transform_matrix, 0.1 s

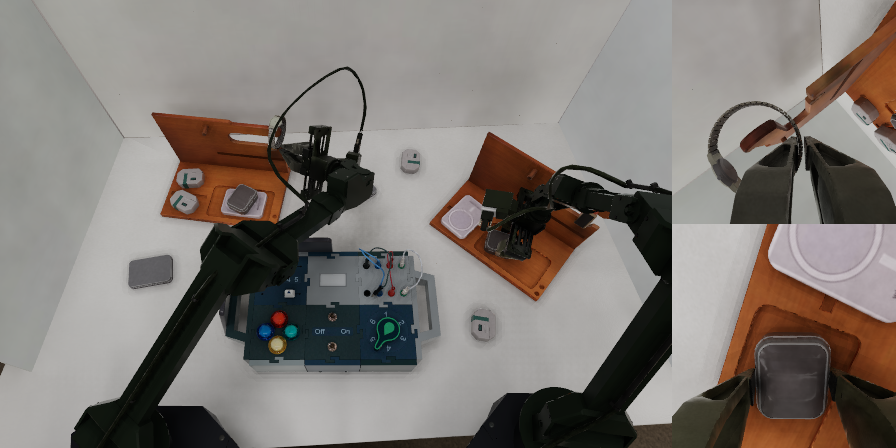R 371 -353 34, 6 13 -99, 92 -40 1, 51. L 554 111 144, 59 76 -27, -59 19 -78, 3. Camera -3 -1 871, 46 0 -89, -3 -100 -2
right matrix: 0.390 0.919 0.061 0.371 0.910 -0.395 0.125 -0.353 0.139 0.007 -0.990 0.034; gripper: 0.051
left matrix: 0.542 -0.595 0.594 0.554 -0.624 0.189 0.759 0.111 -0.563 -0.781 -0.269 0.144; gripper: 0.003

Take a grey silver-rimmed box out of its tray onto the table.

right matrix: 0.390 0.919 0.060 0.371 0.910 -0.395 0.126 -0.353 0.139 0.006 -0.990 0.034; gripper: 0.039
left matrix: 0.542 -0.595 0.593 0.554 -0.623 0.189 0.759 0.103 -0.564 -0.781 -0.268 0.144; gripper: 0.000
